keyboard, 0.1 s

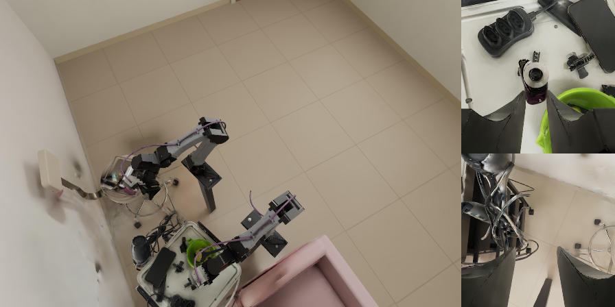R -392 1205 346, -43 57 -70, -78 15 60, 45. L -130 1218 1, -74 52 -44, -55 -9 83, 22. Camera 1342, 0 91 42, 100 0 0

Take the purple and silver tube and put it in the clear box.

R> d11 r4 s9 k1 q5 x1 L> a4 r4 w10 e6 j1 x22
